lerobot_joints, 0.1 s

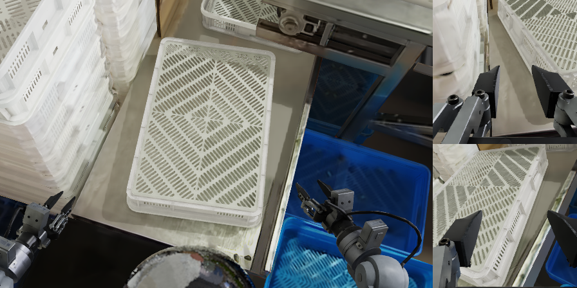R joints -101 60 50 115 43 -17 -20, 414 -313 254, 87 32 -38, 22 -94 -28, 66. L joints 99 -57 -44 -110 -25 4 26, 408 297 209, 84 -40 -37, -43 -90 -1, 35. Camera 1 4 1324, 44 -7 -89, -4 -100 6
{"right_j1.pos": -101.0, "right_j2.pos": 60.2, "right_j3.pos": 50.1, "right_j4.pos": 115.1, "right_j5.pos": 42.8, "right_j6.pos": -17.3, "right_j7.pos": -20.3, "right_grip.pos": 67, "left_j1.pos": 98.9, "left_j2.pos": -56.9, "left_j3.pos": -44.5, "left_j4.pos": -109.9, "left_j5.pos": -24.7, "left_j6.pos": 3.6, "left_j7.pos": 25.8, "left_grip.pos": 35}

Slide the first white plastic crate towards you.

{"right_j1.pos": -99.0, "right_j2.pos": 60.5, "right_j3.pos": 48.6, "right_j4.pos": 112.9, "right_j5.pos": 46.2, "right_j6.pos": -20.9, "right_j7.pos": -20.6, "right_grip.pos": 56, "left_j1.pos": 94.4, "left_j2.pos": -56.0, "left_j3.pos": -39.5, "left_j4.pos": -106.7, "left_j5.pos": -22.9, "left_j6.pos": 4.1, "left_j7.pos": 26.5, "left_grip.pos": 21}
